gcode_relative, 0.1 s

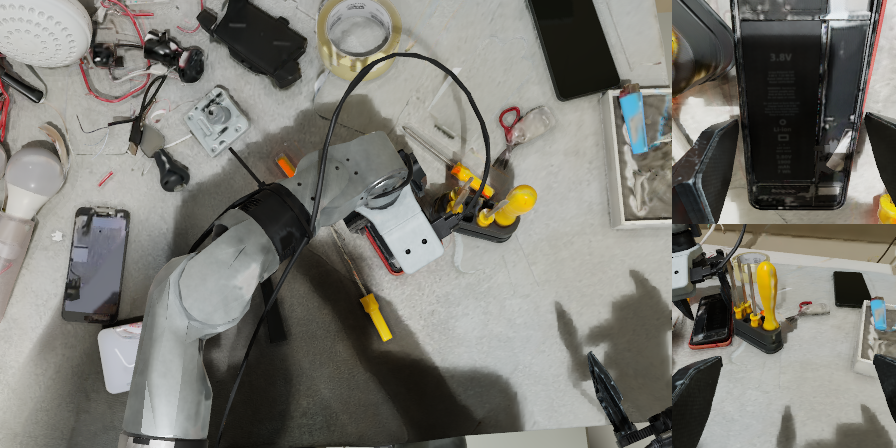R 163 -279 156, 89 37 -27, 38 -92 -2, 82. L 318 -53 31, -1 -16 -99, -52 84 -13, 67. Camera 153 5 832, 18 0 -98, 1 -100 0

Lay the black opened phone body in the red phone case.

T2 G91 G1 X-1.0 Y0.0 Z-0.4 A0.5 B0.3 C-0.1 S56.1
